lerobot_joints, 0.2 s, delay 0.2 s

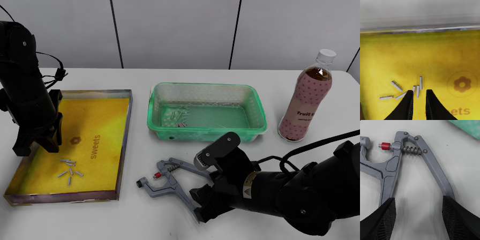R joints 45 107 -31 6 -23 -5, 271 -51 32, 51 46 -73, 67 -74 0, 49. L joints -8 108 -70 1 55 -99, 346 261 63, -1 1 -100, 100 1 -1, 12. Camera 15 2 445, 73 0 -68, 1 -100 1
{"right_j1.pos": 44.7, "right_j2.pos": 106.8, "right_j3.pos": -31.0, "right_j4.pos": 6.1, "right_j5.pos": -23.2, "right_j6.pos": -4.6, "right_grip.pos": 49, "left_j1.pos": -8.4, "left_j2.pos": 108.1, "left_j3.pos": -69.9, "left_j4.pos": 0.7, "left_j5.pos": 55.4, "left_j6.pos": -99.1, "left_grip.pos": 12}

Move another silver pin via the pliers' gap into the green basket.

{"right_j1.pos": 44.7, "right_j2.pos": 106.7, "right_j3.pos": -31.3, "right_j4.pos": 6.1, "right_j5.pos": -23.2, "right_j6.pos": -4.6, "right_grip.pos": 53, "left_j1.pos": -8.3, "left_j2.pos": 108.2, "left_j3.pos": -69.8, "left_j4.pos": 0.6, "left_j5.pos": 55.2, "left_j6.pos": -99.1, "left_grip.pos": 11}
